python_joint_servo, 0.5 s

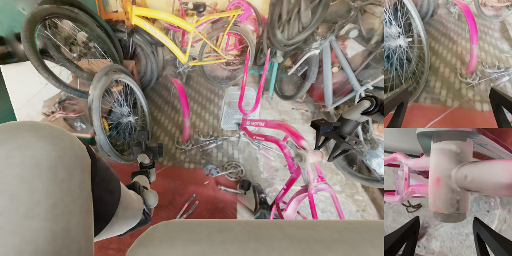R joints -32 57 -31 -69 -4 -18 -93, 445 -379 594, -33 32 -89, 94 17 -28, 56. L joints -8 -5 25 -41 -14 -23 -15, 619 261 439, 94 0 -34, 0 -100 0, 90. Torso joints 393. Base. Camera 64 60 1118, 69 1 -72, 1 -100 -1
right.servo_j([-0.567, 1.002, -0.548, -1.198, -0.077, -0.320, -1.628])
right.gripper.move(0.056)
left.servo_j([-0.142, -0.081, 0.439, -0.709, -0.252, -0.394, -0.253])
left.gripper.move(0.090)
torso.move(0.393)
base.move(0.000, 0.000, 0.000)

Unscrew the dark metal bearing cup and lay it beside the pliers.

right.servo_j([-0.612, 1.000, -0.630, -1.163, -0.050, -0.332, -1.592])
left.servo_j([-0.142, -0.081, 0.440, -0.709, -0.254, -0.394, -0.253])
left.gripper.move(0.089)
torso.move(0.391)
